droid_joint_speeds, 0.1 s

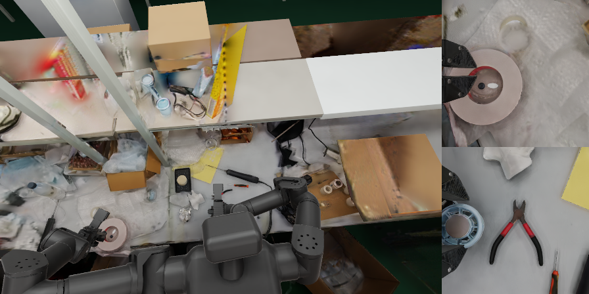R joints -56 -25 101 -125 -126 -19 -89, 236 21 71, 16 1 -99, -7 -100 -3, 59. L joints -10 128 -68 -122 71 14 0, 179 601 139, 21 18 -96, -46 -85 -26, 13. Camera 51 12 1289, 42 -2 -91, -9 -100 -2

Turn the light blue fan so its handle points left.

[-0.10, 0.21, 0.40, 0.01, 0.06, -1.19, -0.02, 0.48, 0.00, 0.00, 0.00, 0.00, 0.00, 0.00, 0.00, 0.88]
